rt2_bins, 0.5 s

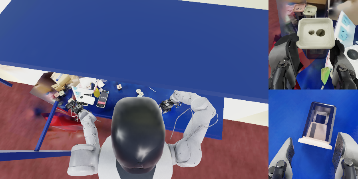R 345 -255 18, -34 60 -72, 89 45 -5, 61. L 427 510 107, 69 68 -23, 70 -72 -3, 43. Camera 26 -4 1217, 41 -1 -91, -5 -100 -1

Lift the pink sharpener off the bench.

0 128 129 130 128 127 128 179 123 169 87 129 127 127 177
